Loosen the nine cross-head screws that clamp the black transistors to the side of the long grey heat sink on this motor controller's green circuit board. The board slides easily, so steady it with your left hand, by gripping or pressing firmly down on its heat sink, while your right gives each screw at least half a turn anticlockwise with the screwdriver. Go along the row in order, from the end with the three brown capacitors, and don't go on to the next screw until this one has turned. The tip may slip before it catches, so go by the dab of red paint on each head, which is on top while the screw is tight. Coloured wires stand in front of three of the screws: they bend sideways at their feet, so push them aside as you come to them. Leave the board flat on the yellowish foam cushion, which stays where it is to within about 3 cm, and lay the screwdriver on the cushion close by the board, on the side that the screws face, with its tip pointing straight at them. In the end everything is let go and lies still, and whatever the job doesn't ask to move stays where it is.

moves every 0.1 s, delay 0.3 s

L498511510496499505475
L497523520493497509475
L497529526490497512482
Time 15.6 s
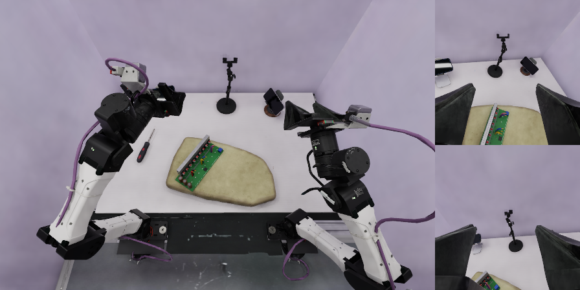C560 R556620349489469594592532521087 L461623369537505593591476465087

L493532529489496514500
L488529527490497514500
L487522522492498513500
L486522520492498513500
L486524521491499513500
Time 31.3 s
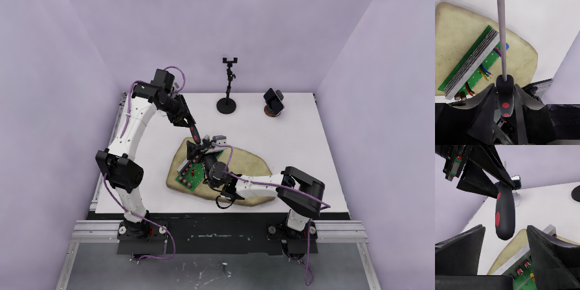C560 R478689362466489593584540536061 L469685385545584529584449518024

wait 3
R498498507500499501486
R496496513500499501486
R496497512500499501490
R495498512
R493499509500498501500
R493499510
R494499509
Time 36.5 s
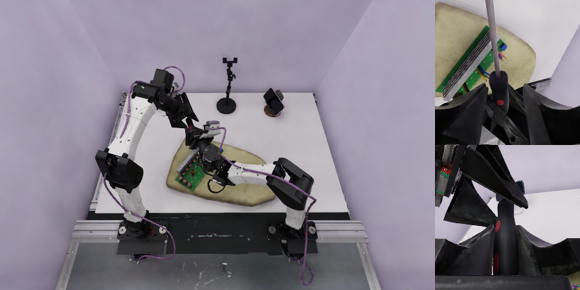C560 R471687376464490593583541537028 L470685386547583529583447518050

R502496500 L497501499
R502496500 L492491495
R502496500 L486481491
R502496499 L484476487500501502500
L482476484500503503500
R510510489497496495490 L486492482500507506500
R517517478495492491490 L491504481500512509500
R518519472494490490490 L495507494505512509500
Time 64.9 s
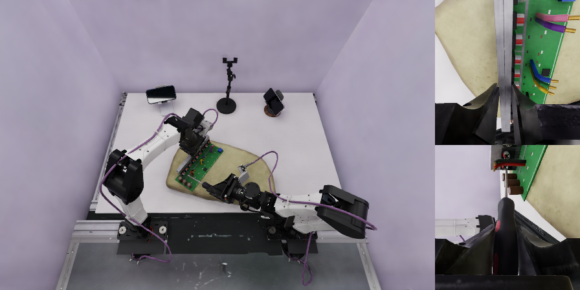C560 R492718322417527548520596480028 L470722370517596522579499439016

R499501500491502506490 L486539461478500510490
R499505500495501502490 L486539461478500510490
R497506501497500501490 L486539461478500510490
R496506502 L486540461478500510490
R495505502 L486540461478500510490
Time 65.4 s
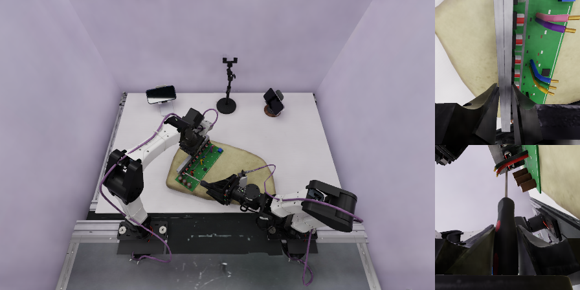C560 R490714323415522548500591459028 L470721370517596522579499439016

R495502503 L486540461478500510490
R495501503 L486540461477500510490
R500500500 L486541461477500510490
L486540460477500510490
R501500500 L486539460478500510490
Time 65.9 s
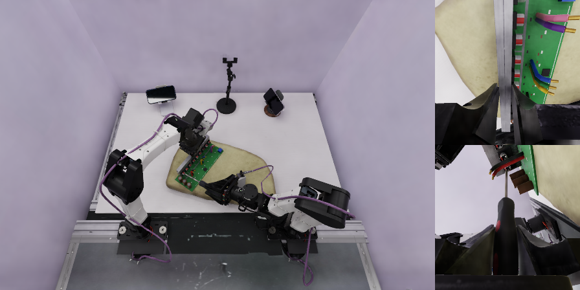C560 R489716323415522548500591458028 L470722370517596522579500439016

R502500499 L486539461478499510490
R503500499 L486540460478500510490
R503500499 L486541460477500510490
R505498498499500499490 L486540460477500510490
R507497496499500498490 L486541460477499510490
R507497496 L486540460478499510490
R507502496500500496490 L486540460478500510490
R507510496501499493490 L486541460477500510490
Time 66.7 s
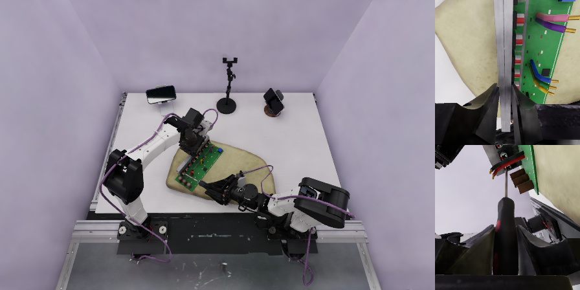C560 R489715323415521548499591458028 L470722370517596522579500439016

R509513495506498490490 L486542460477499511490
R511511493511497488490 L486541460477500511490
R510510494510497489490 L486540460478500510490
R510515495513496486490 L486539461478499510490
R509521495516495483490 L486539461478499510490
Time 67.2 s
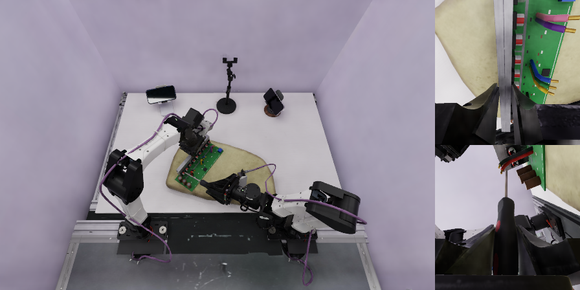C560 R490712323414520548500593462028 L470722370517596522579500439016

R508524496527492474490 L486541460477500510490
R507520496537489468490 L486541460477500510490
R506516496546487464490 L486540460477500510490
R504512498550486462490 L486540460478500510490
R505517498552485459490 L486540460478500510490
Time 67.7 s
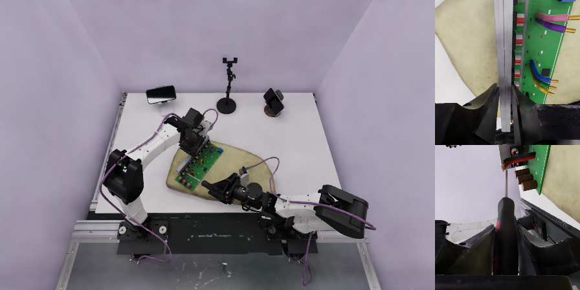C560 R492714322415523547518597485028 L470722370517596522579500439016

R507522499553486457490 L486540461478499510490
R507521499546488462490 L486542460477499511490
R508518500538491468490 L486542460477500511490
R508514501507500490490 L486541460477499510490
R507510502478508510490 L486539461478499510490
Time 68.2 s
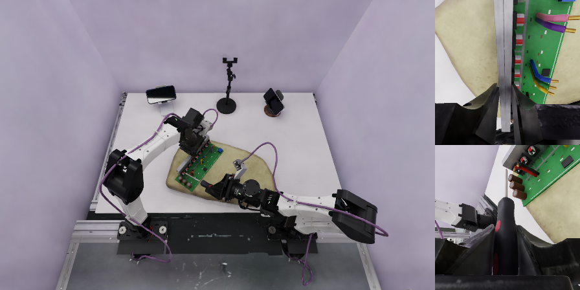C560 R491714322416528547550575544028 L470722370517596522579500439016

R506507501455514526490 L486539460478500510490
R505508499441517536490 L486540460478500510490
R503509495434517541490 L486541460477499510490
R501505494432517544490 L486541460477500510490
R500498497443514538490 L486541460477500511490
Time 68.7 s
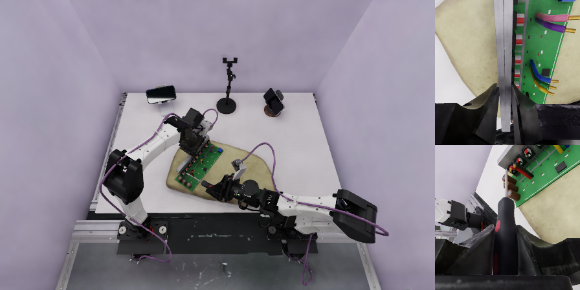C560 R493715323418528549545585528028 L470722370517596522579500439016

R499492501456512532490 L486540460478499510490
R497490502472508522490 L486540460478499510490
R499496502484504513490 L486540460478500510490
R500502501491502506490 L486542460477500511490
R499505501495501502490 L486542460477499511490
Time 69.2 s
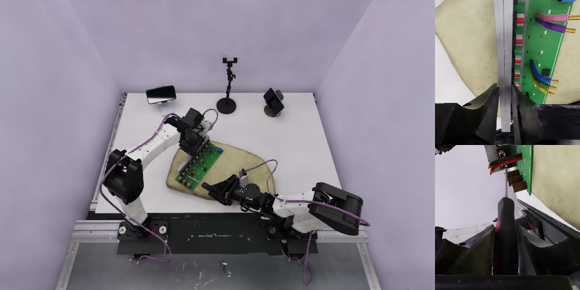C560 R490715322415524547506593464028 L470722370517596522579500439016

R499507501497501500490 L486541460477499510490
R498507502 L486539461478499510490
R497506503 L486539460478500510490
R495504504 L486540460477500510490
R495503504 L486541460477500510490
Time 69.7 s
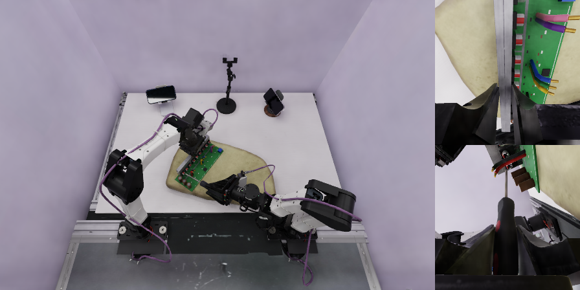C560 R489715323415523547501590457028 L470722370517596522579500439016

R495502504 L486541460477500510490
R496503504 L486540460478499510490
R495502504 L486540461478499510490
R495502504 L486540460478500510490
R495501505 L486541460477500511490
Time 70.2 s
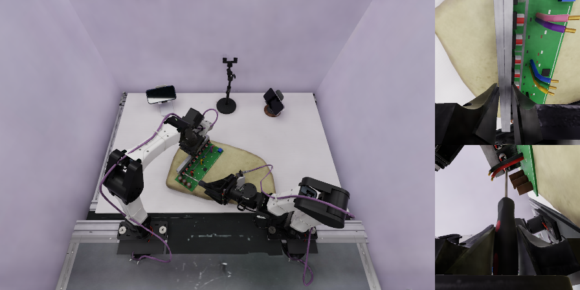C560 R487716324415524547501590457028 L470722370517596522579500439016

R500500500 L486541460477499510490
L486541460477499510490
L486539460478499510490
L486540460478499510490
R504502506503499497490 L486541460477499510490
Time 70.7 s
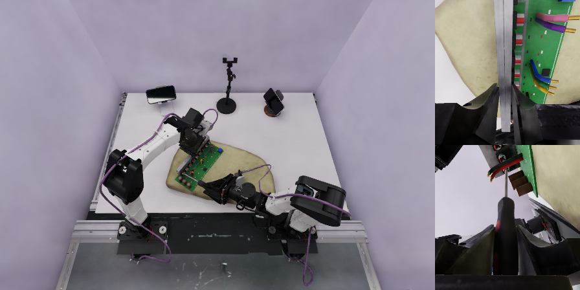C560 R487717324415523547501590457028 L470722370517596522579500438016

R508503512506497495490 L486541460477499511490
R508503511525492484490 L486541460477499511490
R506503509543489473490 L486540460478499510490
R504502507549489470490 L486539461478499510490
R503502507547490472490 L486540460478499510490
R503501508543491475490 L486541460477499511490
R502500508541492477490 L486541460477499510490
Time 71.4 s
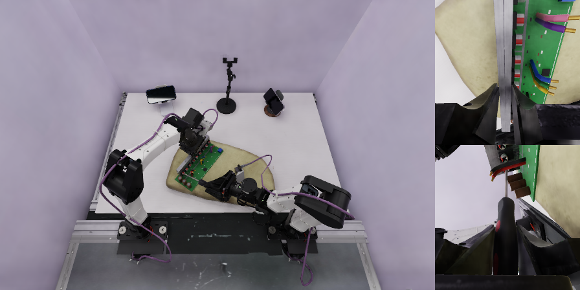C560 R488718325413526543520596482028 L470721370517596522579500438016

R500496508534494478490 L486541460477499510490
R499492507527496479490 L486540460478499510490
R499491508524498482490 L486540460478499510490
R500492508522499485490 L486540460477499510490
R500494508527497485490 L486541460477499511490
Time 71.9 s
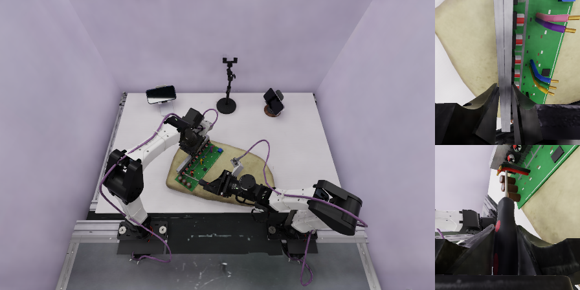C560 R489718326415531543544587524028 L470721370517596522579500438016

R501493507531495483490 L486541460477499511490
R501493507545489476490 L486540460477499510490
R501493507556485469490 L486539461478499510490
R500493507556484470490 L486539460478499510490
R500492507551485473490 L486540460478499510490
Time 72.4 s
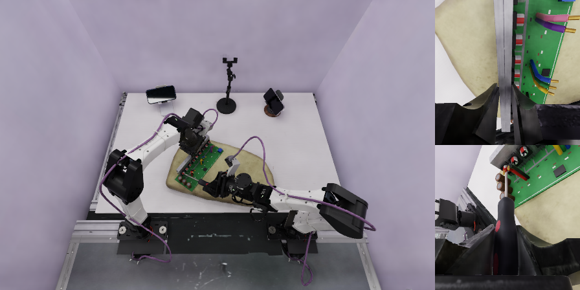C560 R489718326418536545556566550028 L470722370517596522579500438016

R497490504539490478490 L486540460477499510490
R493489501531495482490 L486541460477499511490
R491490501526497485490 L486541460477499511490
R491491503523497488490 L486540460478499510490
R492492504535490481490 L486539460478499510490
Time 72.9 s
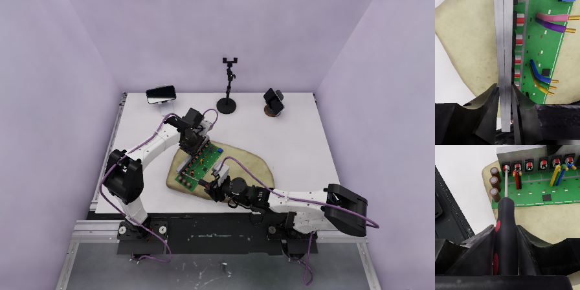C560 R490718327422538550557511581028 L470721370517596522579500438016

R493492504547483472490 L486539460478499510490
R493492503549482471490 L486541460477499511490
R493492503545483473490 L486541460477499511490
R493492502540484476490 L486541460477499510490
R493493501538485478490 L486539460478499510490
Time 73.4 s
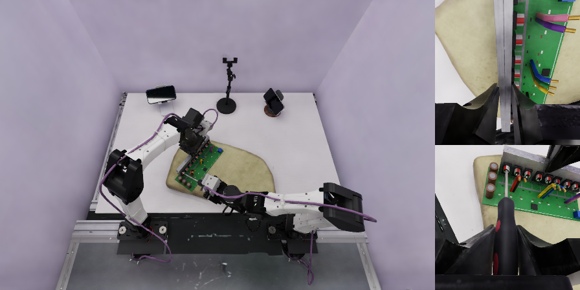C560 R489717328426538556544464582028 L470722370517596522579500438016

R492495498533489482490 L486539460478499510490
R491498495529493487490 L486540460477499510490
R492498495520495493490 L486541460477499511490
R494498495517495495490 L486541460477499511490
R495498496515493495490 L486540460478499510490
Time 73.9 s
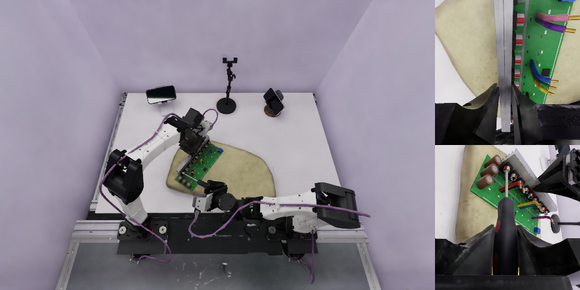C560 R489716328429536561516424563028 L470722370517596522579500438016

R496498496521491490490 L486539460478499510490
R496498495526489485490 L486539460478499510490
R495498495538484475490 L486541460477499511490
R495498496549480466490 L486541460477499511490
R496499496549481465490 L486541460477499510490
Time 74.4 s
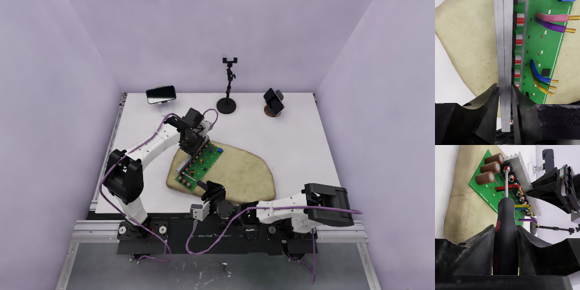C560 R489716327430532564502411546028 L470722370517596522579500438016

R496499496545484468490 L487539460478499510490
R498501498536486476490 L487539460478499510490
R501503499529487483490 L486540460477499510490
R502503499520489489490 L486541460477499510490
R501502499517490490490 L486541460477499510490
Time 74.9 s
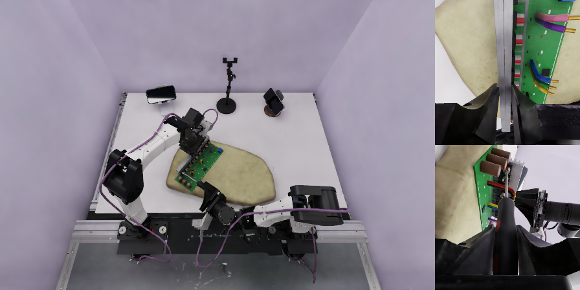C560 R488715327429525566465407498028 L470722370517596522579500438016

R500501499517491490490 L487540460478499510490
R500501499513492492490 L487540460478499510490
R500501499509494495490 L486540460477499510490
R499501499505495497490 L486541460477499510490
R499501499503496498490 L486541460477499510490
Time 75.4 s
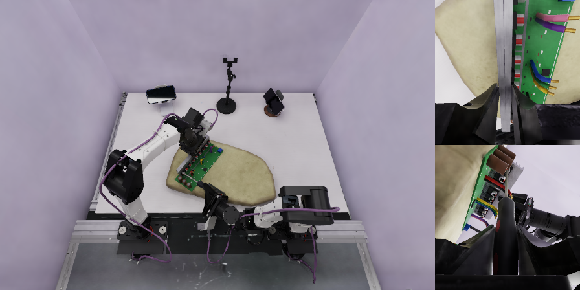C560 R488715327426521564454414476028 L470722370517596522579500438016

R500500500500500500490 L486540460478499510490
L487540460478499510490
L486540460477499510490
L486541460477499511490
L486541460477499510490
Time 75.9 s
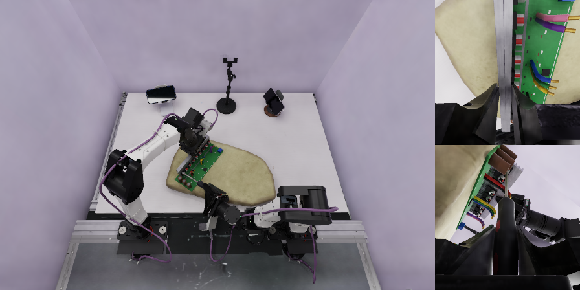C560 R488715327426521564453416473028 L470722370518596522579500438016

L487540460478499510490
L487539460478499510490
L486540460477499510490
L486541460477499510490
L486541460477499510490
L487540460478499510490
L486540460477499510490
R503500499495500503490 L486540460477499510490
R505500498490500506490 L486541460477499510490
R507499496490500506490 L487540460478499510490
R509498494492500505490 L487539460478499510490
R500500500500500500490 L486540460478499510490
R500500500500500500490 L486541460477499511490
L486541460477499511490
L486541460477499511490
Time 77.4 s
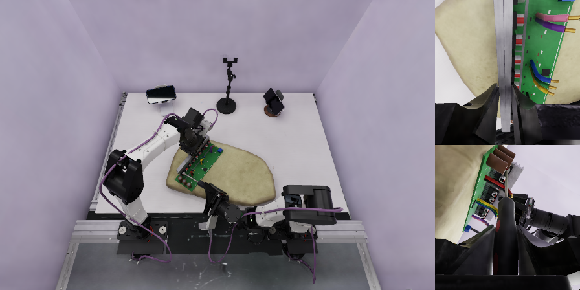C560 R489715327425522563458411481028 L470721370518596522579499439016

L486539461478499510490
R502499498496500503490 L486539460478499510490
R505499497491501506490 L486539461478499510490
R505499497491502506490 L486540460478499510490
R508498496493502505490 L486541460477499511490
R509498494495501504490 L486540460477499511490
R509498493496500503490 L486541460477499511490
